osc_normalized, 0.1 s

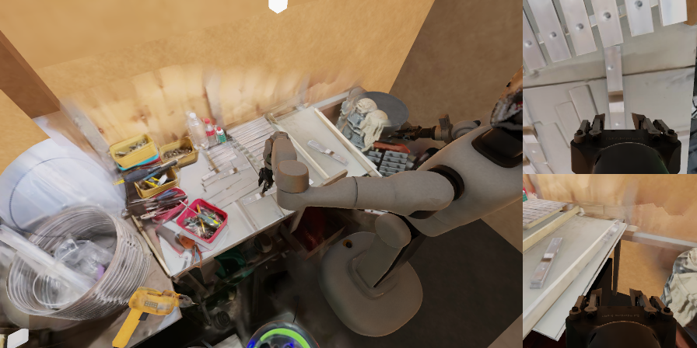R 385 -319 150, 77 28 -57, 34 -94 1, 45. L 479 453 70, 3 27 -96, -99 14 0, 45. Camera -75 755 1079, 51 -28 -81, -49 -87 -1

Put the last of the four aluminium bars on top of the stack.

[0.000, 0.000, 0.000, 0.000, 0.000, 0.000, 0.10, -0.005, -0.002, -0.047, 0.000, 0.000, 0.000, 0.09]
